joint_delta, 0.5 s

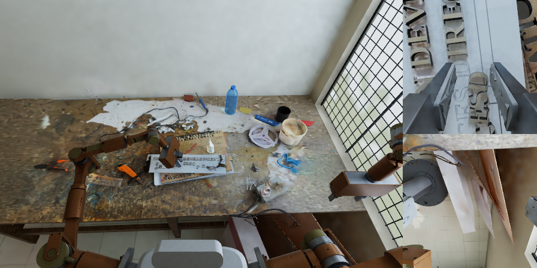R joints 65 5 -9 -115 136 124 64, 196 -532 333, -1 2 -100, -1 -100 -2, 84. L joints 3 66 -15 -83 -103 72 28, 516 100 48, -9 -38 -92, -99 15 4, 24. Camera -85 -40 1053, 63 1 -78, 0 -100 -2

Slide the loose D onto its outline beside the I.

L486513512513498530527499
